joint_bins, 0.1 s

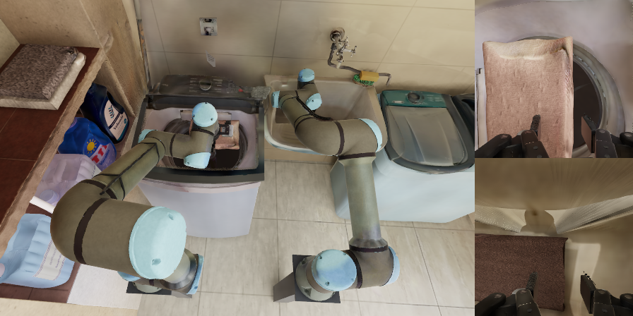R joints -81 -153 -53 -66 81 9, 842 -348 -67, 0 -16 -99, -1 99 -16, 50. L joints -98 -89 -124 -37 93 262, 489 114 173, 35 0 -94, -94 -2 -35, 50. Camera -138 5 1059, 53 0 -85, 4 -100 2

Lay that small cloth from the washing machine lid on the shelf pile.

128 128 128 128 128 128 145 129 126 128 127 127 129 144
